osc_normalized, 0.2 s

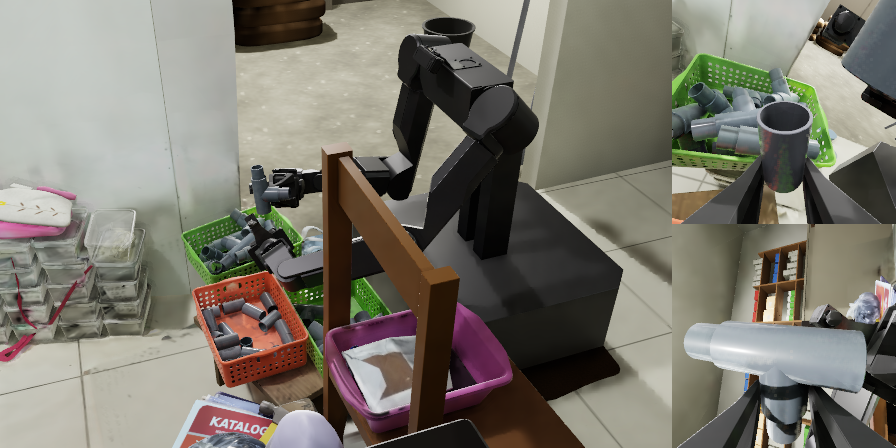R 474 -52 290, 56 75 36, 8 39 -92, 36. L 512 -34 168, -2 -95 -32, -91 -12 41, 28. Camera 859 1489 1279, -28 -78 -56, -94 34 0

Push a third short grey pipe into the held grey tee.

[0.000, 0.000, 0.000, 0.000, 0.000, 0.000, 0.99, -0.041, -0.043, 0.078, -0.011, -0.004, -0.010, 1.00]
